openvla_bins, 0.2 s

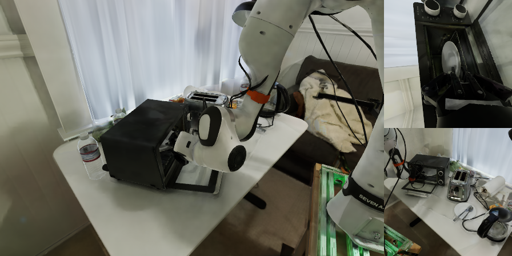R -88 73 753, -60 -1 80, 26 94 21, 20. Camera 563, 2 -85 -52

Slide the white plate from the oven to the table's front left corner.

129 129 128 128 128 128 58
